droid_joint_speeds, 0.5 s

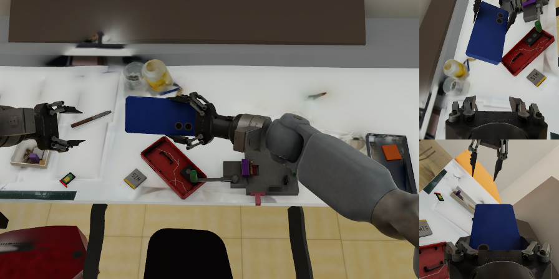R joints 9 72 -65 48 23 31 -13, 696 116 160, 38 89 -27, 67 -7 74, 84. L joints -10 -28 44 -78 -16 4 47, 648 304 186, 52 -41 -75, -85 -11 -52, 60. Camera 113 15 965, 54 0 -84, 1 -100 0

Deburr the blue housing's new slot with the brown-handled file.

[0.26, -0.07, -0.31, 0.48, -1.13, -0.71, 0.46, 0.59, 0.11, -0.42, 0.02, 0.57, 0.17, 0.44, -0.26, 0.82]
